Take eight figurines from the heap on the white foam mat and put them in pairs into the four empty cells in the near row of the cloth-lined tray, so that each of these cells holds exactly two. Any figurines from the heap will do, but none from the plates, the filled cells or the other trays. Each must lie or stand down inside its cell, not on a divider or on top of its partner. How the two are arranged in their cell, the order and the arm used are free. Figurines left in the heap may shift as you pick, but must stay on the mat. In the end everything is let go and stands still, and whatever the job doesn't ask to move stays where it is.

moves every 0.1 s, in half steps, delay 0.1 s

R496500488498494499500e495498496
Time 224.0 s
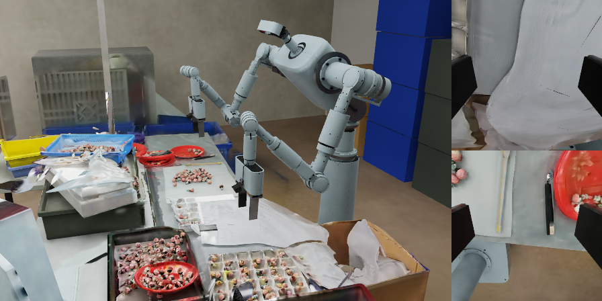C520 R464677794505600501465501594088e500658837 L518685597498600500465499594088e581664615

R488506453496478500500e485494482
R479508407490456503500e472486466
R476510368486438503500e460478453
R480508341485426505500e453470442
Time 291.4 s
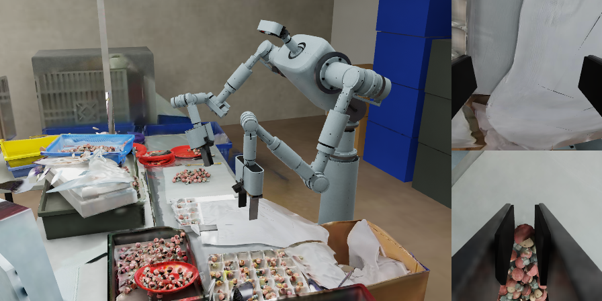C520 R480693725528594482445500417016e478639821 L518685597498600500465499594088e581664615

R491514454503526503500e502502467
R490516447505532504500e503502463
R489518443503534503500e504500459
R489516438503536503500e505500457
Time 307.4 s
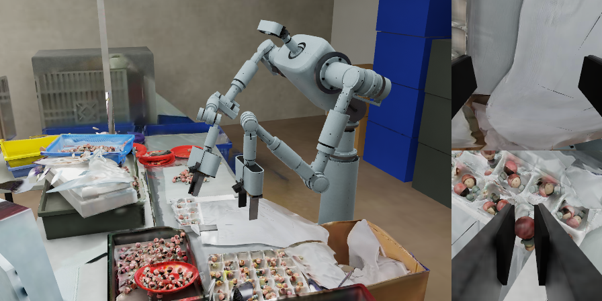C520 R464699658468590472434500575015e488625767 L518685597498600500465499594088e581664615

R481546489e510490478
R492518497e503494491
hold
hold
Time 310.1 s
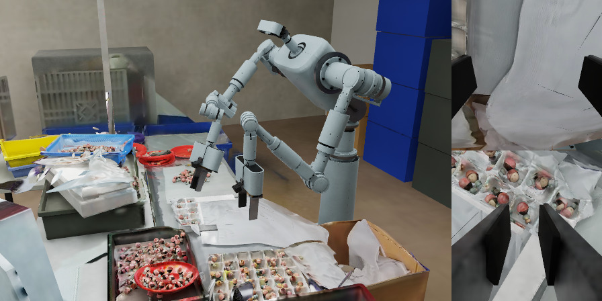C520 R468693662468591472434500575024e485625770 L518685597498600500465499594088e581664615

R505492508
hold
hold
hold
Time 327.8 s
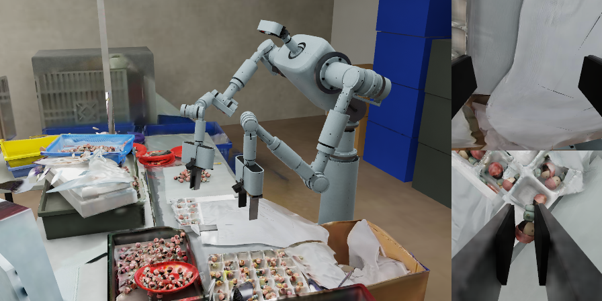C520 R466697672490598486423501563016e486624769 L518685597498600500465499594088e581664615

hold
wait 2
R496514492500492500500e502498494
R487540478500478500500e507488481
R481556472500472500500e511480470
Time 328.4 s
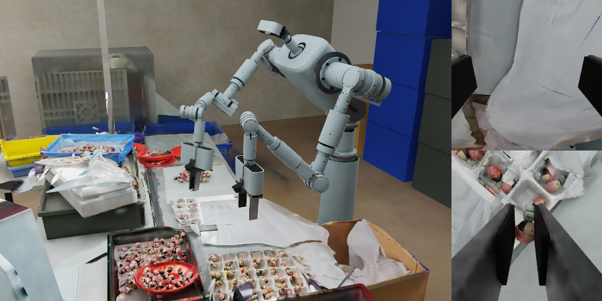C520 R465700671490598486420500560016e486623768 L518685597498600500465499594088e581664615

R484544481500478500500e511484476
R494518493500492500500e503494491
R498502499
hold
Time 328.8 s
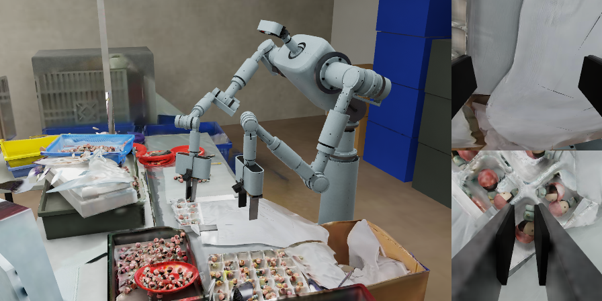C520 R462707668492598485413500549015e488621764 L518685597498600500465499594088e581664615

hold
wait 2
R500500500500500500514
R500500500500500500508
hold
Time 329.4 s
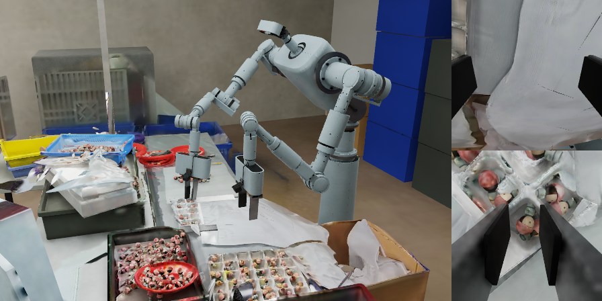C520 R462707668492598485413500549025e488620764 L518685597498600500465499594088e581664615

hold
hold
hold
hold
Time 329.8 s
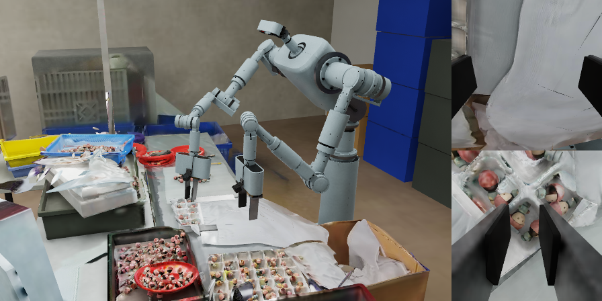C520 R462707668492598485413500549024e487620764 L518685597498600500465499594088e581664615

R502488501
R501476503
R500472500
R499484502
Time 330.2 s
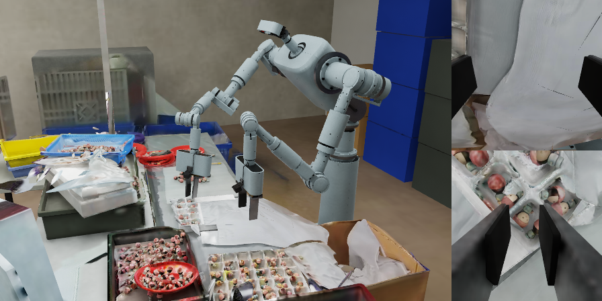C520 R462703667492598484413500549024e486620765 L518685597498600500465499594088e581664615

R503488510
R505486517
R506484519
R505484521
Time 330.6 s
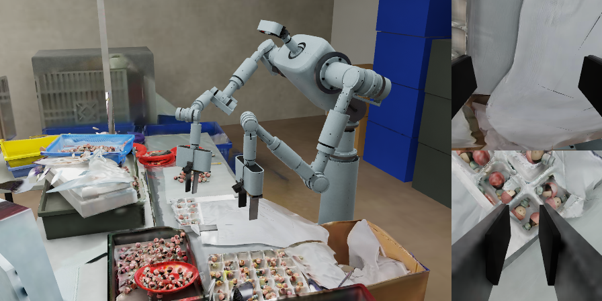C520 R463699670491598484413500549024e485621768 L518685597498600500465499594088e581664615

R501492513
R502490511e500516511
R506484517e500518517
R506482517
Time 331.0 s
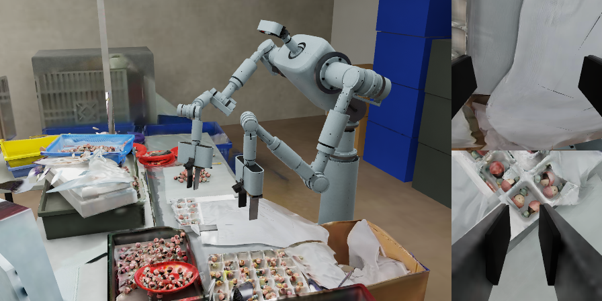C520 R464697673491598484413500549024e483623771 L518685597498600500465499594088e581664615

R505484521
R502492511
hold
hold
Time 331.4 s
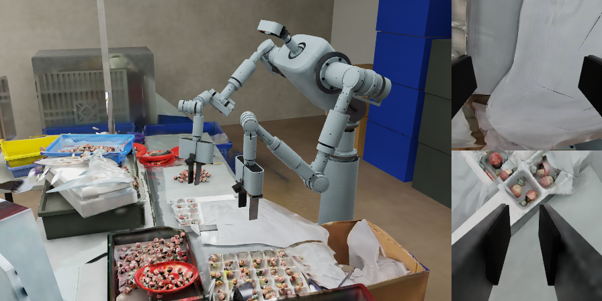C520 R465694676491598484413500549024e482624774 L518685597498600500465499594088e581664615

hold
hold
R498490495500500500540
R493480491500500500540
R492476488500500500540
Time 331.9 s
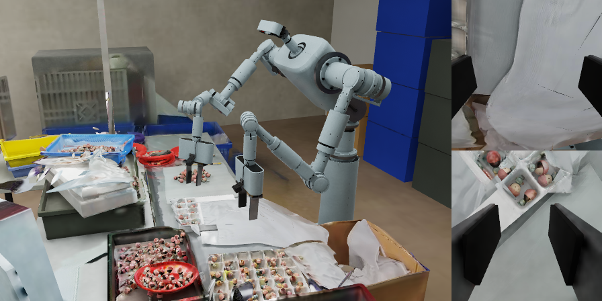C520 R464694676491598485413500549052e482623774 L518685597498600500465499594088e581664615

R492474486500498500526
R492476486500498500510
R492476486
R492476486
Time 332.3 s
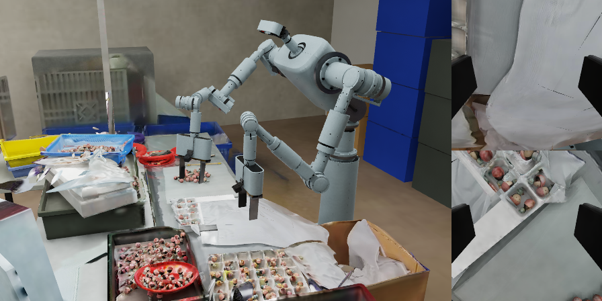C520 R462688673492598484413500549087e482619770 L518685597498600500465499594088e581664615

R492476486
R492476486
R492476486
R492476486
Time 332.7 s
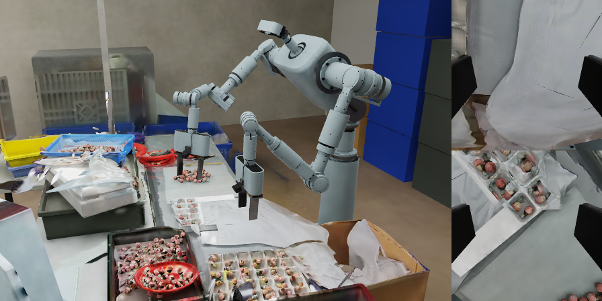C520 R461683670492598484413500549087e482615768 L518685597498600500465499594088e581664615

R492476486
R492476486
R492474488
R492474488
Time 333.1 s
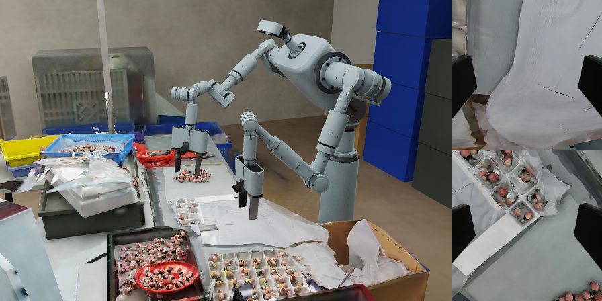C520 R459678667492598484413500549087e482610764 L518685597498600500465499594088e581664615

R494478487
R496488492
R499496497
hold
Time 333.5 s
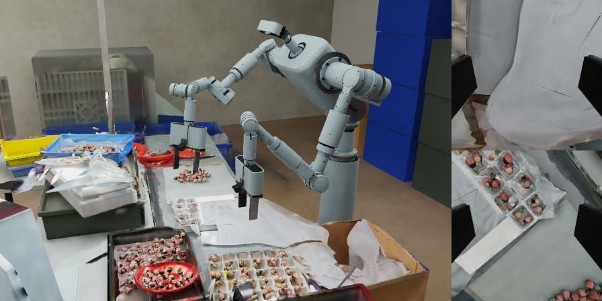C520 R458675666492598484413500549087e483607763 L518685597498600500465499594088e581664615

hold
hold
hold
hold
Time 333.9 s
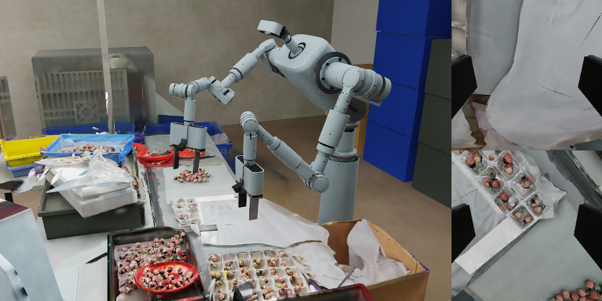C520 R458675666492598484413500549087e483607763 L518685597498600500465499594088e581664615

hold
hold
hold
hold
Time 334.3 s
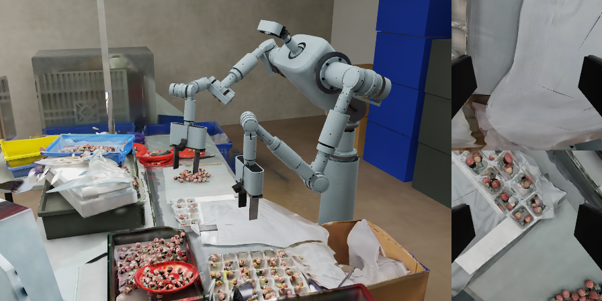C520 R458675666492598484413500549087e483607763 L518685597498600500465499594088e581664615

hold
hold
hold
hold
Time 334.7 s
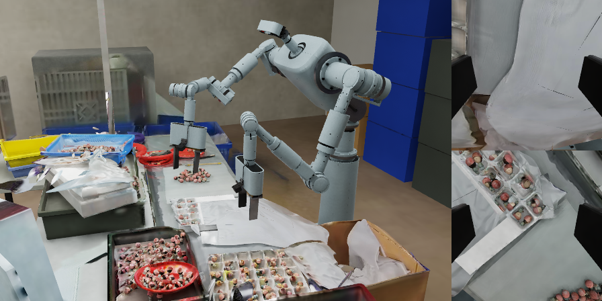C520 R458675666492598484413500549087e483607763 L518685597498600500465499594088e581664615

done
